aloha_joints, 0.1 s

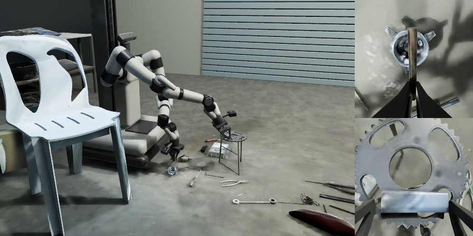R joints -54 -5 -53 -39 48 43 -3, 602 33 221, 41 28 -87, 57 -82 1, 89. L joints -15 -2 -71 -82 -68 56 -80, 338 -120 85, 0 1 -100, -97 25 1, 7. Camera 920 -1650 937, -32 88 -34, 94 35 0
[-0.255, -0.030, -1.232, -1.431, -1.181, 0.983, -1.405, 0.08, -0.937, -0.092, -0.917, -0.686, 0.838, 0.752, -0.056, 0.98]

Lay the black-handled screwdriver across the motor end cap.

[-0.211, -0.154, -1.251, -1.308, -1.207, 0.994, -1.387, 0.00, -0.937, -0.092, -0.917, -0.686, 0.838, 0.752, -0.056, 1.00]
